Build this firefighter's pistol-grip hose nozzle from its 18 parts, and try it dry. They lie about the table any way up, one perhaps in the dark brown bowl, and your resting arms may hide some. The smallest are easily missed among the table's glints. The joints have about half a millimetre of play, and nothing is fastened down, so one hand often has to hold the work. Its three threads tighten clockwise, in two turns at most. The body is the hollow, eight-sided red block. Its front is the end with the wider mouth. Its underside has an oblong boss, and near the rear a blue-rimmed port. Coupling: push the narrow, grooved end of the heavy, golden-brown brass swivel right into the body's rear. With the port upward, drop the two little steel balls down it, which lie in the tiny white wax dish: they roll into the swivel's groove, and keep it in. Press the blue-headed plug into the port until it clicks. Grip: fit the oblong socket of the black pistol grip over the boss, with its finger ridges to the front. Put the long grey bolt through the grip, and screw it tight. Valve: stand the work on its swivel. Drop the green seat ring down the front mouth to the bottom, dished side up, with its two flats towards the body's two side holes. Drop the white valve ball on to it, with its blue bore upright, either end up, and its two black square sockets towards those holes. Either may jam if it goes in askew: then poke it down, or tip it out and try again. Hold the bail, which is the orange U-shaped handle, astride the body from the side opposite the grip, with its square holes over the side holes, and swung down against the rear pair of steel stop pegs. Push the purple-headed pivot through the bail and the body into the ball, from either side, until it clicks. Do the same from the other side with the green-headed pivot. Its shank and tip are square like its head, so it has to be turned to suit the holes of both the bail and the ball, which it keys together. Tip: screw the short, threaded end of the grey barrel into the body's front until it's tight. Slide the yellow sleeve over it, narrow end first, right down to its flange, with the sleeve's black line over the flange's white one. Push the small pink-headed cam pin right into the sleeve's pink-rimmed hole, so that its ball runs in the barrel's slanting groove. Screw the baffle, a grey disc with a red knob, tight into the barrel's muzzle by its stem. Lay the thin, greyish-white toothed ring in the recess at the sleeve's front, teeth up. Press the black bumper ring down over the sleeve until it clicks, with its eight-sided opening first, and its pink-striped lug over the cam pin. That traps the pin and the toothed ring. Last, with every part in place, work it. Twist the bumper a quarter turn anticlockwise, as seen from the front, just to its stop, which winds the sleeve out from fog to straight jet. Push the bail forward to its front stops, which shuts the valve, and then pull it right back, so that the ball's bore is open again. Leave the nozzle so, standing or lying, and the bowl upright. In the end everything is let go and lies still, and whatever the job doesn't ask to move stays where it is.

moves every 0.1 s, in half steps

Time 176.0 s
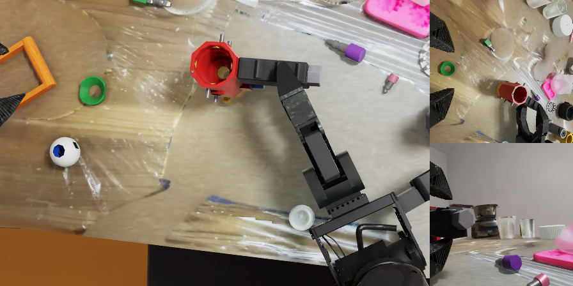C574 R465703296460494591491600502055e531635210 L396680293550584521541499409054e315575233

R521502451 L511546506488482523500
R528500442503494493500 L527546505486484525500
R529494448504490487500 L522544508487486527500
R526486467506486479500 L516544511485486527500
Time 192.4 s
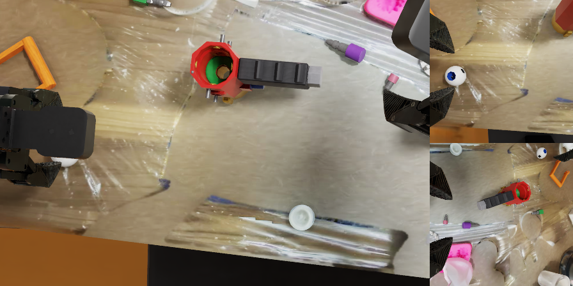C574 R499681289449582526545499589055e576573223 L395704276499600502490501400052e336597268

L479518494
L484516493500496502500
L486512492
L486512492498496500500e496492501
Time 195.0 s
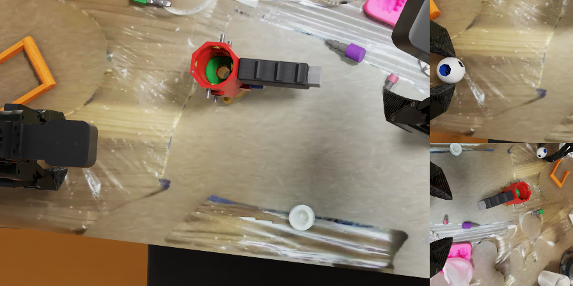C574 R499681289449582526545499589055e576573223 L390719274499600501492501400039e336599266

L502500502500500500462
L502500500500500500462
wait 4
L502472502
L504444501
L532420518502492498490
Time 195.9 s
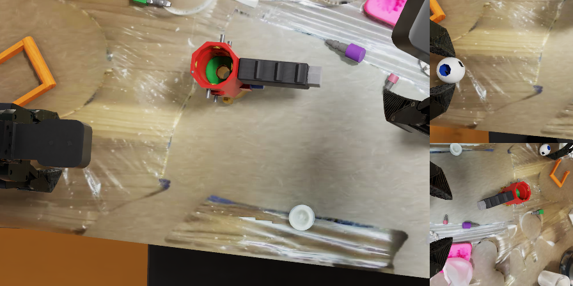C574 R499681289449582526545499589055e576573223 L391712273498600499494499400039e335598266

L554410529502484500490
L581416540504476497490
L592428538503468495490
L583448533501464496490e566522547
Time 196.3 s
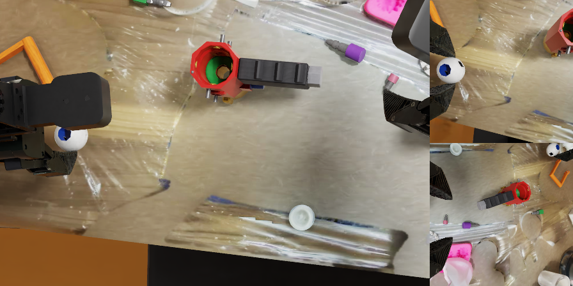C574 R499681289449582526545499589055e576573223 L404698277499600500510500400039e342602270

L574454539502460500490e565502555
L558462538502468502490e550488548
L558466540502464502490e546476548
L556474538502462502490
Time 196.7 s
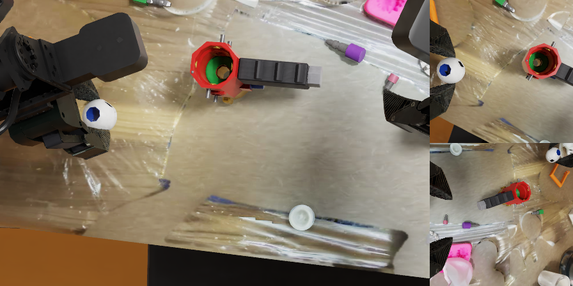C574 R499681289449582526545499589055e576573223 L416691282499600499533500406039e351601279

L553480535503462504490
L555482533503462504490
L556486530502462502490
L558488530502462502490
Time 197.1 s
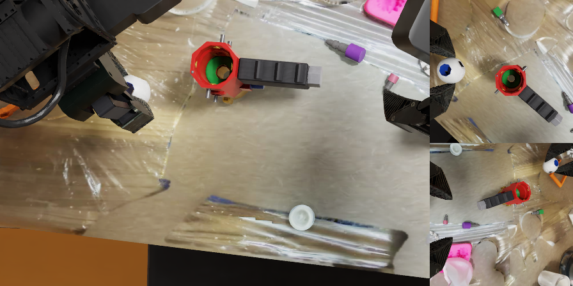C574 R499681289449582526545499589055e576573223 L428687288498600500558501419039e359599284

L562494529500464502490e543488525
L562498529500468500490e545486524
L543500525502478502490
L532510518502484502490
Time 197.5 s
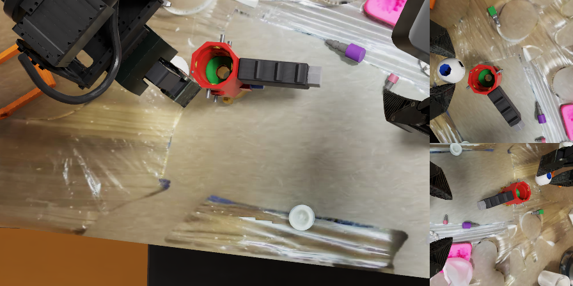C574 R499681289449582526545499589055e576573223 L439687292498600500573501432039e366598288

L529518515500488500490
L527520511500490500490e528496511
L522516508500492500490e525490512
L514510510
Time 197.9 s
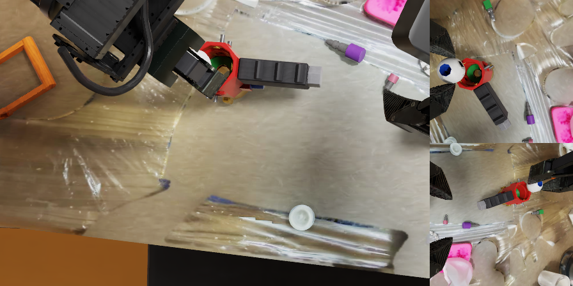C574 R499681289449582526545499589055e576573223 L444690294498600499577501436039e371598289

L512508510500496502490
L512508510500496500490
L512508508500496500490
L511510506500494500490
